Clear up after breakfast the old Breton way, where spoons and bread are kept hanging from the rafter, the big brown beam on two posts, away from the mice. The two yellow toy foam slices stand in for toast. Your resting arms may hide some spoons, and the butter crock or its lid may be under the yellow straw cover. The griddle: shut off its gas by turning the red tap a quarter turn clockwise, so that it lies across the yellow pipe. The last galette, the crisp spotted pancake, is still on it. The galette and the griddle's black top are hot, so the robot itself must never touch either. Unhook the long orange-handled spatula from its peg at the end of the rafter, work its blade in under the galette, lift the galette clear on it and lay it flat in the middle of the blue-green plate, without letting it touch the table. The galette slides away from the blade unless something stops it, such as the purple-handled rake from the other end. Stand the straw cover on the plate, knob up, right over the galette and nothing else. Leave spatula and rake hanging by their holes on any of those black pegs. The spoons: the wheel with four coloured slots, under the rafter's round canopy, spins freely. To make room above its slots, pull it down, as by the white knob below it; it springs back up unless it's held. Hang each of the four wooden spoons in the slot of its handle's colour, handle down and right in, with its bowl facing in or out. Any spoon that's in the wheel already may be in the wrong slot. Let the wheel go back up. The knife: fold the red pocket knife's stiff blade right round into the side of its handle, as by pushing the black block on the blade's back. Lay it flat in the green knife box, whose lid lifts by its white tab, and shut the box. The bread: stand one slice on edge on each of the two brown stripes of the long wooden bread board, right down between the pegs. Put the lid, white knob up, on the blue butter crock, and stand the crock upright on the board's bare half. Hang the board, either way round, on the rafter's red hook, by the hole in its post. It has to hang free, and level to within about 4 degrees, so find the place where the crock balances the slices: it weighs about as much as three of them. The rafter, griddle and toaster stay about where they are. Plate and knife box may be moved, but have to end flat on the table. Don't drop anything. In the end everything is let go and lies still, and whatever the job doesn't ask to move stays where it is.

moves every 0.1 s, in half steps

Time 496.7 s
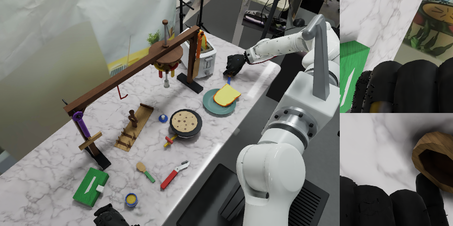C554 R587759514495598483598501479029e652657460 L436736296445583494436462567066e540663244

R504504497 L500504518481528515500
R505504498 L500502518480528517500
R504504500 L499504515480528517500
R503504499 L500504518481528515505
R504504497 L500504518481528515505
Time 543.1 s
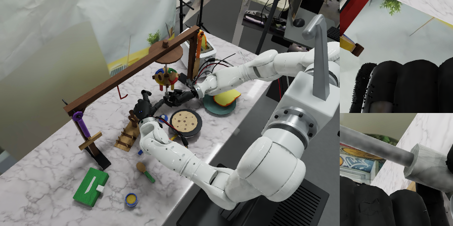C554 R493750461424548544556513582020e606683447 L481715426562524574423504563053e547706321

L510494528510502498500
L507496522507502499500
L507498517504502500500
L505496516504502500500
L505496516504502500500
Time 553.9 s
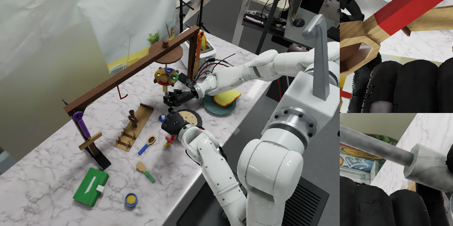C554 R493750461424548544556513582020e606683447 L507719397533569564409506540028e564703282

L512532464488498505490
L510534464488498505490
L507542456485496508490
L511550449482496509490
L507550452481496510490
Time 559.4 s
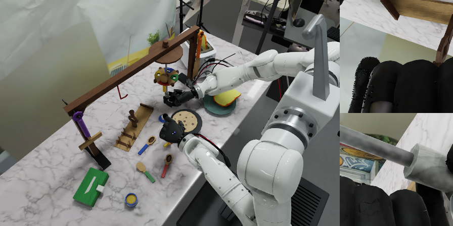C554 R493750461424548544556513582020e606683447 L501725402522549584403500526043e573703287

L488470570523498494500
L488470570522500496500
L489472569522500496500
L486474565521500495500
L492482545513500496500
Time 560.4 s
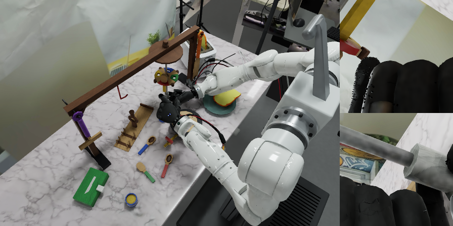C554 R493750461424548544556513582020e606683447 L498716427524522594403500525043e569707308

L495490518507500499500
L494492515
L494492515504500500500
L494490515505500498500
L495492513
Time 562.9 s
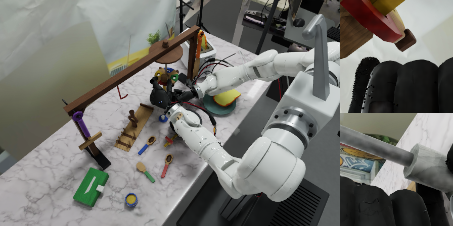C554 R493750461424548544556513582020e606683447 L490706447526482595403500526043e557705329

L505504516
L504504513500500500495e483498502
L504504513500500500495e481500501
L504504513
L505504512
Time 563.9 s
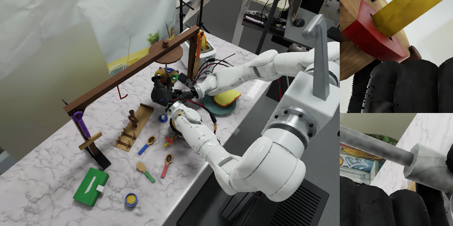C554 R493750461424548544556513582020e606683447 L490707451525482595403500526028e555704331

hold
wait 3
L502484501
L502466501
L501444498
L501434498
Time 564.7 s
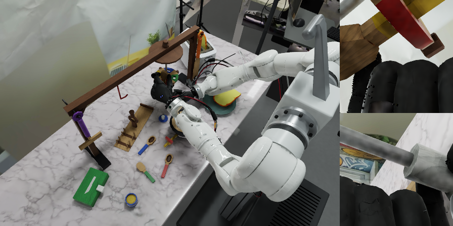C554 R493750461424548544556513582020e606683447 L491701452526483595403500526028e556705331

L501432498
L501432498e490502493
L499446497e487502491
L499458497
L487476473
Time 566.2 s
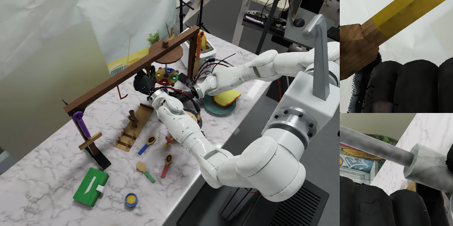C554 R493750461424548544556513582020e606683447 L472691456528482594404501528028e542701336

L509508521
L525512491
L532510469
L528504458
L527498458
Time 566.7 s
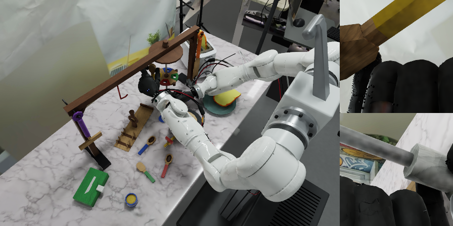C554 R493750461424548544556513582020e606683447 L478693452528482594404501529028e546703333

L532500460
L537500468
L542500472
L535498480
L528500485
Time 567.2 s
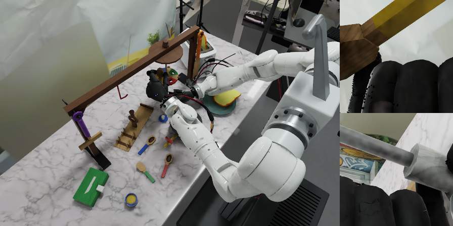C554 R493750461424548544556513582020e606683447 L487693446528482594404501529028e553706325

L522500489
L521500491
L518498491
L518498491
L502490479
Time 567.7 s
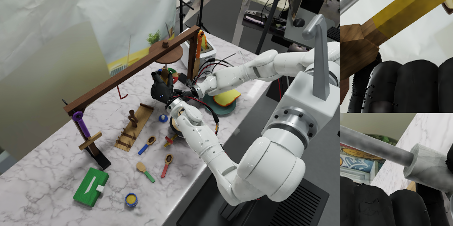C554 R493750461424548544556513582020e606683447 L492693444529482594404501529028e556707322

L488482467
L482480443500504496490
L488484428498510490490
L490488436498508490490
L492484437500512487490
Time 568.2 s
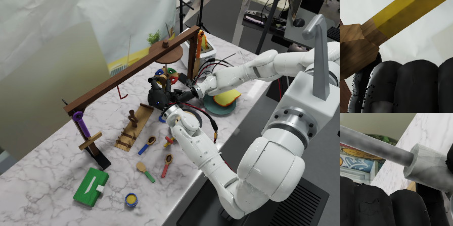C554 R493750461424548544556513582020e606683447 L491690431534481592407508536028e557708312

L496484430499518481490
L491486443499512488490
L495486454499514488490
L501488455499520481490
L498488452498520478490e489498474
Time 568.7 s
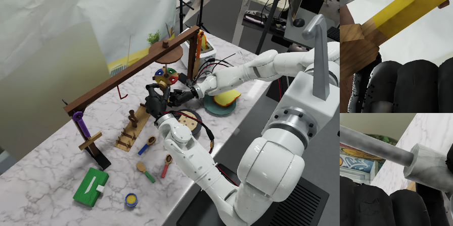C554 R493750461424548544556513582020e606683447 L491687419546475585417523551028e555708303

L502488458498522478490
L501486467498522478490
L501484476498522478490
L504472509499520481490
L502466539499516484490
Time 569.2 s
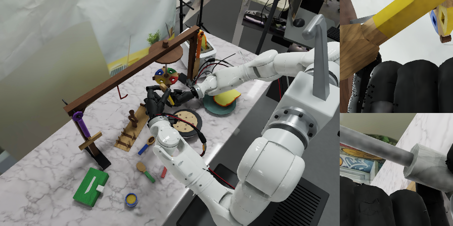C554 R493750461424548544556513582020e606683447 L492683416556467576435540565028e549707302

L502474530500510491490
L502488510
hold
hold
hold
L503490529508496493490
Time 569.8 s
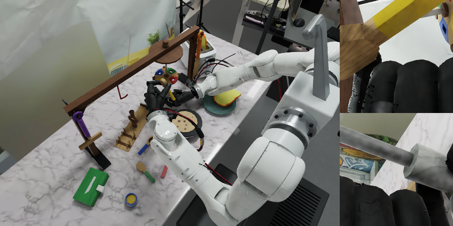C554 R493750461424548544556513582020e606683447 L492681419556465575438541567028e547707306

L506484557515490485490
L510486550514492487490
L497508546511494488490
L480524555513490484490
L479530561514490482490
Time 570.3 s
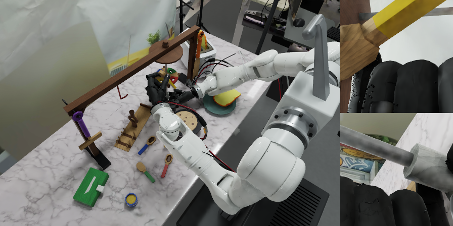C554 R493750461424548544556513582020e606683447 L491682433545449574438541566028e551707318

L472528558512492486490
L464528556511494488490
L462526550510494489490
L475518530505496494490
L476512519502498496490
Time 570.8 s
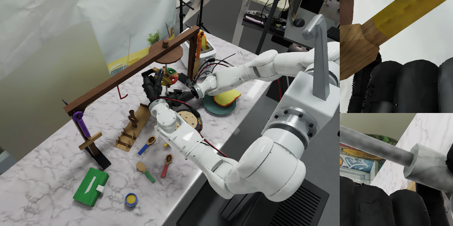C554 R493750461424548544556513582020e606683447 L484688444537441571438541567028e548704329

L470508518504498497490
L470508518
L476508515502498496490
L483504511
L486502510
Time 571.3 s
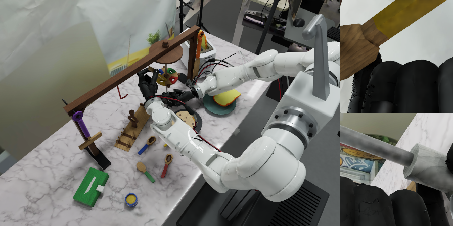C554 R493750461424548544556513582020e606683447 L479690448535439571438542567028e544702333

L485502508
L486502509503498499490
L487502507
L487504507
L491500504
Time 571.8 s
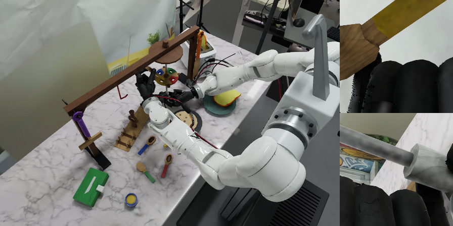C554 R493750461424548544556513582020e606683447 L476691450535438571438541567028e542701335

L496498503
hold
hold
L498504499
L496510498
L496512498
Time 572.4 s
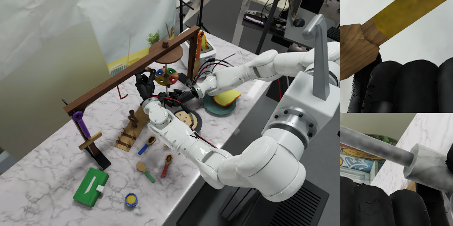C554 R493750461424548544556513582020e606683447 L476693450535438570438541567028e541701336

L494510499
L489508499
L489506499
L489504499
L487504500501502498490
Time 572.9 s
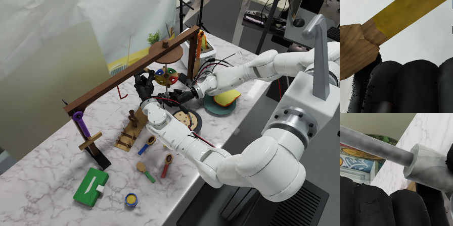C554 R493750461424548544556513582020e606683447 L474694450535438570439541567028e539700336

L488504501
L497500501497502510490
L505496503493500521490
L504498502496498516490
L504498500498498512490
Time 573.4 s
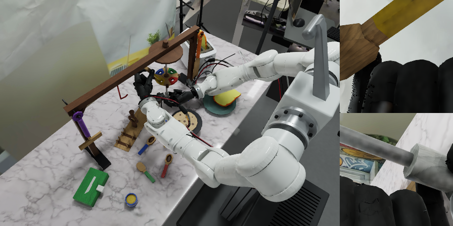C554 R493750461424548544556513582020e606683447 L474693451541443571435536567028e537699336

L507498499496498516490
L511496501494498520490
L511498501493496517490
L512498499493496517490
L512498499495498518490
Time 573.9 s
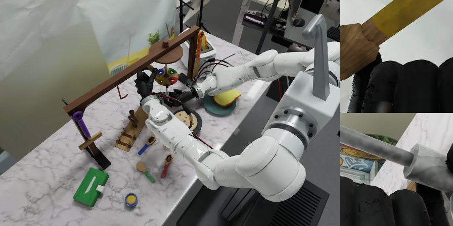C554 R493750461424548544556513582020e606683447 L477692452548453574429529564028e537700335

L512496499494498520490
L511498501495498518490
L511498501497498519490
L511500501496500521490
L512502499496502521490
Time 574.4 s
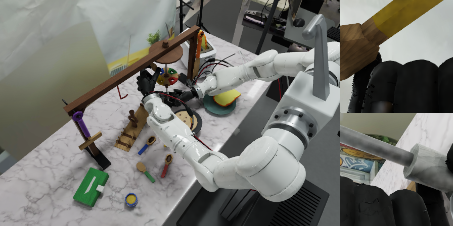C554 R493750461424548544556513582020e606683447 L481691453555464576425518563028e537700333

L511502501495502518490
L511500501495502518490
L511500501497502519490
L511500501499502520490
L510500503497500519490
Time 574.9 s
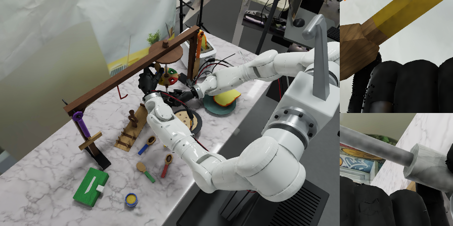C554 R493750461424548544556513582020e606683447 L484691453561476575424507564028e535700332

L505504503497502514490
L504510502499504511490
L504514502498506508490
L502516501
L500514500
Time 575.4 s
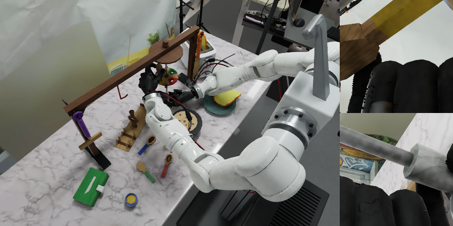C554 R493750461424548544556513582020e606683447 L485694454565481573426503567028e533699332

L500516500
L500516500
L500516500
L500516500
L500512500
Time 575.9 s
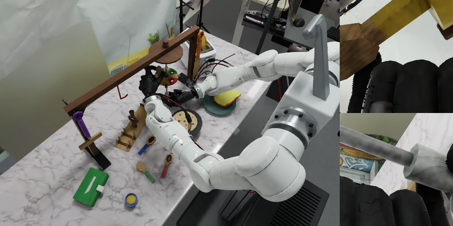C554 R493750461424548544556513582020e606683447 L485697454565481574426503567028e532699332

L500512500
L500512500
L499514502
L501516503
L502516501
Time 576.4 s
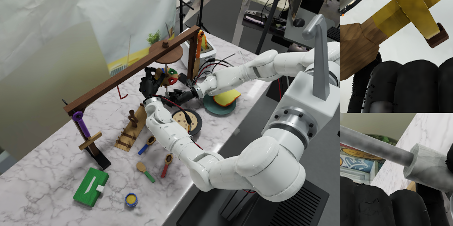C554 R493750461424548544556513582020e606683447 L485701454565481574426503567028e532699333

L502516501
L502510501
L502510501
L502512501
L502516501
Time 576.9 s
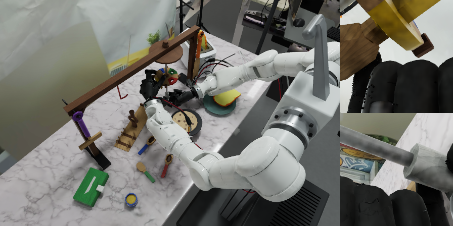C554 R493750461424548544556513582020e606683447 L486704454565481574425503567028e532699333

L502514501
L502514501
L502514501
L502512501
L501504503
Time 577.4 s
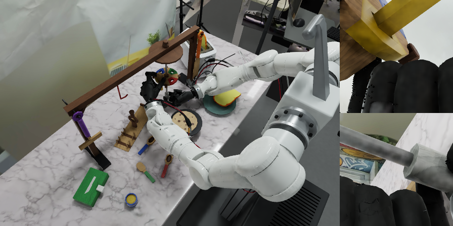C554 R493750461424548544556513582020e606683447 L486707454565481574425503567028e532698334

hold
hold
hold
L502502501500500500516
L502502501500500500516
L502500501500500500514
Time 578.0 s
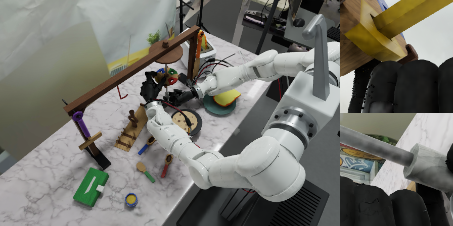C554 R493750461424548544556513582020e606683447 L486707454565481574425503567035e532698334

L500498500
hold
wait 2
L486496479500500500505
L474492459500500500505
L463496440497498501500
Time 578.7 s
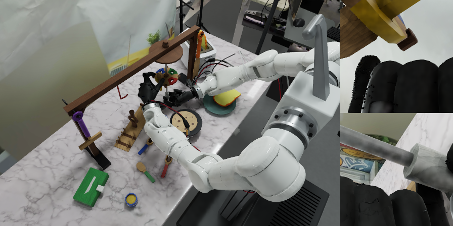C554 R493750461424548544556513582020e606683447 L483706449565481573426503567040e531699330

L464498434496498503500
L474498450496498503500
L492512451486496509500
L508524441477494513500
L517536432471494516500
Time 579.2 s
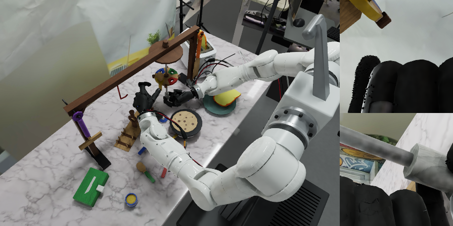C554 R493750461424548544556513582020e606683447 L480709435563496577423506563040e533703317

L524534436470494518500
L518520462483496511500
L519520463483498511500
L520532449474494516500
L514524460481496510500e522504462
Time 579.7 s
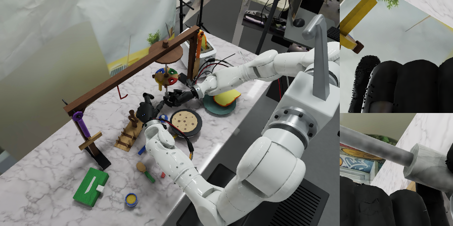C554 R493750461424548544556513582020e606683447 L484716423558520579419508558040e537705302

L519522463482498509500
L518528448475494514500
L514522460481496510500
L518520462481496510500
L520530449474494516500
